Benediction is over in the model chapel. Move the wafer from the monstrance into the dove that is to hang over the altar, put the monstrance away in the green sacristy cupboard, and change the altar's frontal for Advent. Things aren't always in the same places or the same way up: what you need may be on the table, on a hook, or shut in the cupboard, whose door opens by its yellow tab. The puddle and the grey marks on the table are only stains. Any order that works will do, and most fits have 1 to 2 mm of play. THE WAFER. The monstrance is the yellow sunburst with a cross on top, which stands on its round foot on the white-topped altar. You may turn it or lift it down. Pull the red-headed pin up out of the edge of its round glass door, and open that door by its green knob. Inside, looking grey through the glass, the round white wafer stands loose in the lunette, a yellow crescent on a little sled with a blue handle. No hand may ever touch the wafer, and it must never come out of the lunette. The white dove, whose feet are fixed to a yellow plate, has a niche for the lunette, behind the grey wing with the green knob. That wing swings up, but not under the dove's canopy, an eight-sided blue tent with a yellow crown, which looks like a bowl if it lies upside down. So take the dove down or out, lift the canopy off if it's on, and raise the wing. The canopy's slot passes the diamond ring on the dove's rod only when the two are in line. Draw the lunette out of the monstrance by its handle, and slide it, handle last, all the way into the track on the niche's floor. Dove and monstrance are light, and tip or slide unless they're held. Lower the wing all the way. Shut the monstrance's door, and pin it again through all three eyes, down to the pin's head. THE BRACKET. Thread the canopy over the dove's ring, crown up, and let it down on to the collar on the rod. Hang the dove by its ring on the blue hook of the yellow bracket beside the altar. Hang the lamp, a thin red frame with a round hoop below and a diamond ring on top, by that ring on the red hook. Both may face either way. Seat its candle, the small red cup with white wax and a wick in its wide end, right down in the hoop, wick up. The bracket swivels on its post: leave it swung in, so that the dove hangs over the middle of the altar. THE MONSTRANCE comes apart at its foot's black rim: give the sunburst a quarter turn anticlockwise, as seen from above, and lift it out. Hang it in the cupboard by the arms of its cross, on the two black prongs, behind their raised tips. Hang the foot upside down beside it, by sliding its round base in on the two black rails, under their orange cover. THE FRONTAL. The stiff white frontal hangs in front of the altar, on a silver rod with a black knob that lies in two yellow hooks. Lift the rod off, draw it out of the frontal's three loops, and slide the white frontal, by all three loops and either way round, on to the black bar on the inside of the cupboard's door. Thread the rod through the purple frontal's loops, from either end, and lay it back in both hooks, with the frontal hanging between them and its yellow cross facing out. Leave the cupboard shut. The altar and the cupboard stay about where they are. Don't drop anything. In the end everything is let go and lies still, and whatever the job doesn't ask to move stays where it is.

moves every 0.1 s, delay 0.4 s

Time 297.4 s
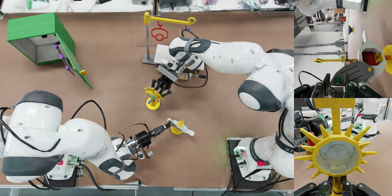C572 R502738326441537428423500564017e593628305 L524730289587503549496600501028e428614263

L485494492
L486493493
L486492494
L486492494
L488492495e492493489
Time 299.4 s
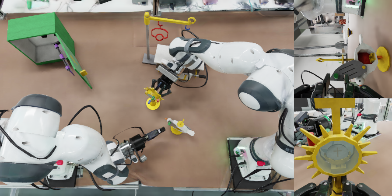C572 R502738326441537428423500564017e593628305 L517731284588503547496600501028e427613260

hold
hold
hold
L500502501
hold
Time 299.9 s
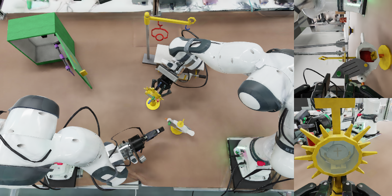C572 R502738326441537428423500564017e593628305 L515729284587502548497600501028e425612259

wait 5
L501496503497495496494
L501490505494489491494
L502485505491486487494
L506484501490485486500
L509485501489484485500
L510486503489483485500
L510487504489483485500
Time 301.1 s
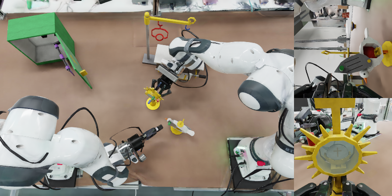C572 R502738326441537428423500564017e593628305 L513727286584499555502600498022e425611258

L510489505488483485500
L510491505488483485500
L510491505488483485500
L510491505489482484500
L510492505489482484500
